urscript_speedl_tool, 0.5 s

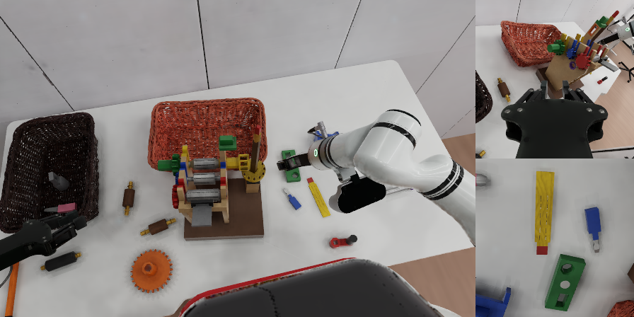R 128 664 329, -22 91 37, -91 -5 -41, 50. L -283 547 155, 67 44 60, 74 -46 -49, 23. Camera 792, 0 89 45, 100 0 0

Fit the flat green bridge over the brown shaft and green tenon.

speedl(in_tool([0.017, -0.040, 0.087, 0.20, 0.21, 0.36]), a=5) # right
rq_move(35) # right
speedl(in_tool([0.000, 0.000, 0.000, 0.00, 0.00, 0.00]), a=5) # left
rq_move(157) # left
